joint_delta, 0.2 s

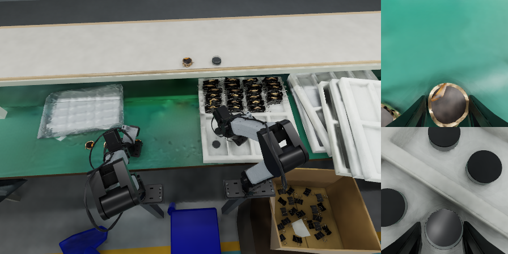R joints 22 83 35 -36 35 78, 241 -237 39, 30 -49 -82, -85 -53 1, 44. L joints 22 66 11 -2 23 29, 236 256 14, 62 -16 -77, -25 -97 1, 45. Camera -190 24 918, 48 -3 -88, -6 -100 0

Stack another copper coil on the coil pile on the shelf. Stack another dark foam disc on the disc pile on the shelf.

R498510504500500503492 L496505499504494493491
